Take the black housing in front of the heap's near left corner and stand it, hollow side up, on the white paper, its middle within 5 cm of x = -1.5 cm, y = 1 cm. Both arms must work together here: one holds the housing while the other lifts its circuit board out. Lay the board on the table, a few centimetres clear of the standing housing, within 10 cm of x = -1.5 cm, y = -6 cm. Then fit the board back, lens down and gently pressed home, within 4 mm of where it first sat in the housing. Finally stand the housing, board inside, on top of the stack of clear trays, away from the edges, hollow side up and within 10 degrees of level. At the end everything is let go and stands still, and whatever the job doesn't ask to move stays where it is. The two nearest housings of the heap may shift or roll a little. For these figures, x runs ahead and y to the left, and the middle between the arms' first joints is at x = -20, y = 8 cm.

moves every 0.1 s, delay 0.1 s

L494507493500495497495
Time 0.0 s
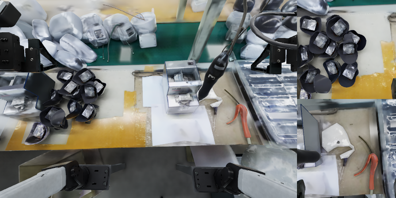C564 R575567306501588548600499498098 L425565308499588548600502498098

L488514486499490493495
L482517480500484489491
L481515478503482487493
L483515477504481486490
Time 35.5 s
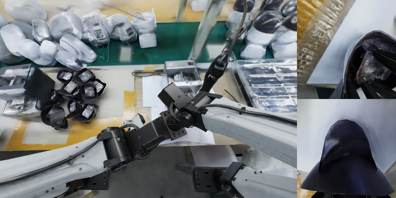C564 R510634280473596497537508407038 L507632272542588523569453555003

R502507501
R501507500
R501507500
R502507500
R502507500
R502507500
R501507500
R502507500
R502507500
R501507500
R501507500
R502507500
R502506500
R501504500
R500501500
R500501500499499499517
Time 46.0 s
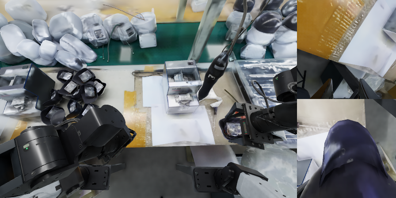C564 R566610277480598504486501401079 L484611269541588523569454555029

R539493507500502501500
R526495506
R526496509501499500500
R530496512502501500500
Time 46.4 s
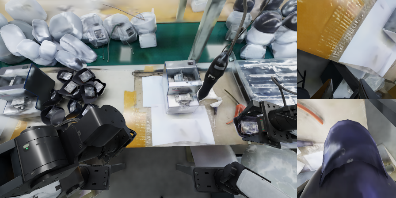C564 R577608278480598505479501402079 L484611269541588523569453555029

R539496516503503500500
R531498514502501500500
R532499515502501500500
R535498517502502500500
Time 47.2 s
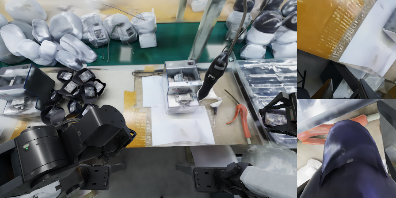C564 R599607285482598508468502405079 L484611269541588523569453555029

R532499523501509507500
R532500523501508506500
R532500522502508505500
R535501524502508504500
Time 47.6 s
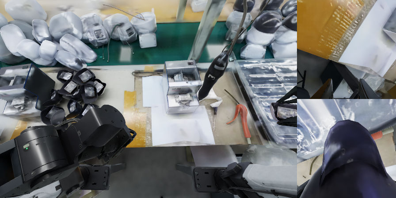C564 R612607291481598510460502408079 L484611269541588523569453555029

R523502518501506505500
R524503518501506505500
R528502520501507505500
R536503523501508504500
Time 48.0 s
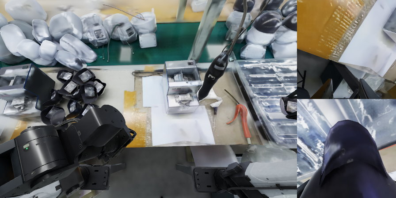C564 R623606296482598512454502411079 L484611269541588523569453555029

R524505517501506504500
R524508517501507504500
R527509519501507504500
R528511520501508504500
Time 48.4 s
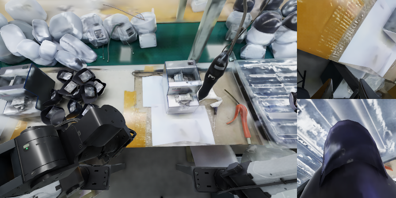C564 R633607301483598513449503414079 L484611269541588523569453555029

R518521512499505505500
R509525506499502505500
R505525503499499503500
R504524502499499503500
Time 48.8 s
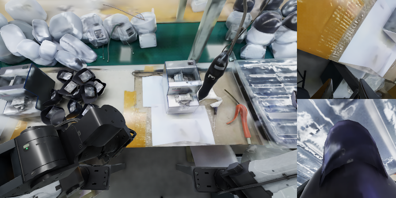C564 R640611303483598513445501417079 L484611269541588523569453555029

R501525500498498504500
R499526498497498505500
R499524498497498504500
R498524498497498504500
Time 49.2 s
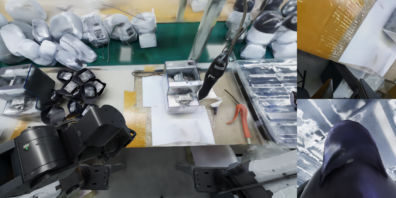C564 R641613304484598513445502417079 L484611269541588523569453555029

R497524499498498504500
R496524499498498505500
R496523499498498505500
R497520499498498504500
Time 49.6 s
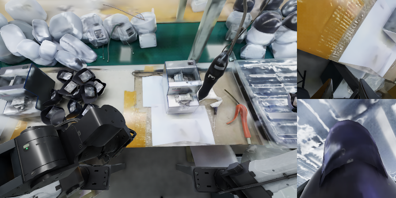C564 R642616304484598513445502416079 L484611269541588523569453555029

R496519499498498505500
R496517499498498505500
R496517499498498505500
R496516499498498504500
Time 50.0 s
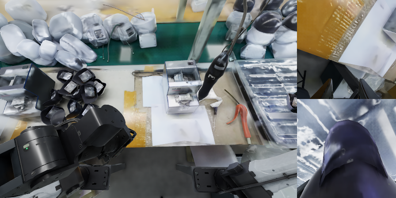C564 R642617304484598513445502416079 L484611269541588523569453555029

R496515499498499504500
R496513499499499504500
R498508500
R499503501
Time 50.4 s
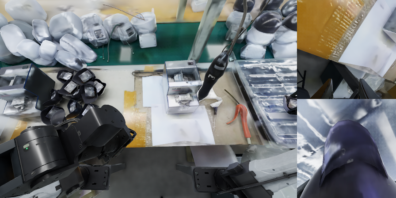C564 R641620303481598511446499416079 L484611269541588523569453555029

R499503501
R499503501
R499503500
R500503500
R499503500
R499503500
R499503500
R499503500
R499503500
R499503500499500500520
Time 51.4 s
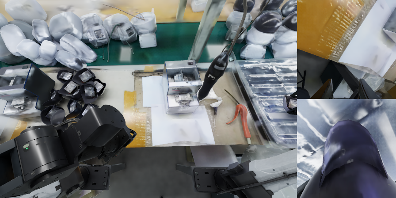C564 R641620303480597511446499416079 L484611269541588523569453555029

R499503500499500500520
R499499500499500500511
R501492501
R502490501
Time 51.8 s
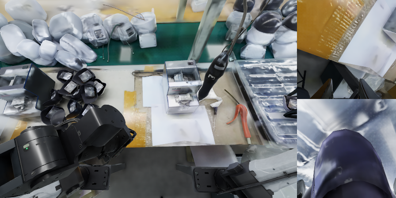C564 R640624303478597510446496416098 L484611269541588523569453555029

R503490502
R501469506502501493500
R499448511502501489500
R499439509500501485500
R500438507498501482500
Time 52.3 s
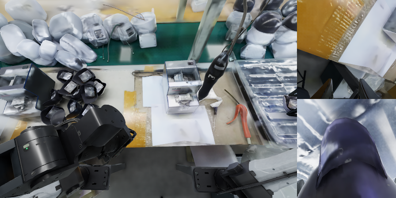C564 R640618304481598509446498416098 L484611269541588523569453555029

R501450501496502483500
R502462497494503485500
R504480495495503491500
R505491495496502494500
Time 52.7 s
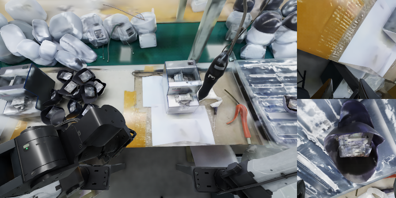C564 R640605305494600506447502415098 L484611269541588523569453555029

R505497494498501497500
R504500495
R503502495498501499500
R502505495
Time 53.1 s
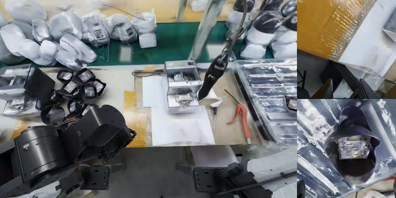C564 R641605305497600503447501416098 L484611269541588523569453555029

R503507494497500501500
R503509494497500501500
R503508494
R502509495
R502509495
R502508495
R502508495
R502508495
R501508496
R501506498
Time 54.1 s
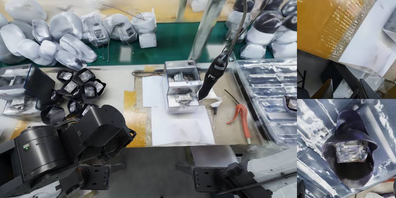C564 R641606303496600502446500416098 L484611269541588523569453555029

R500503499
hold
hold
hold
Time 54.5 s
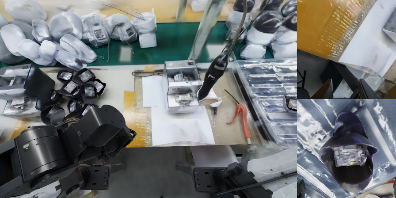C564 R642607303496600501447498415098 L484611269541588523569453555029

hold
hold
hold
hold
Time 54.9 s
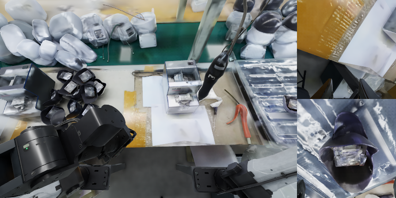C564 R641607303496600500447498415098 L484611269541588523569453555029

hold
hold
hold
hold
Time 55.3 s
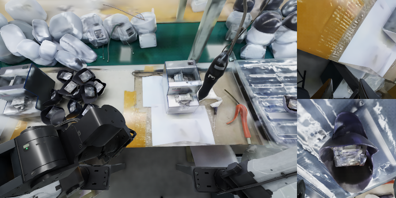C564 R641607303496600500447498415098 L484611269541588523569453555029

hold
hold
hold
hold
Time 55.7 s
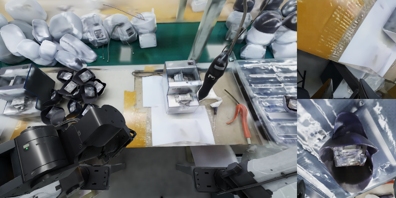C564 R641607303496600500447498415098 L484611269541588523569453555029

done
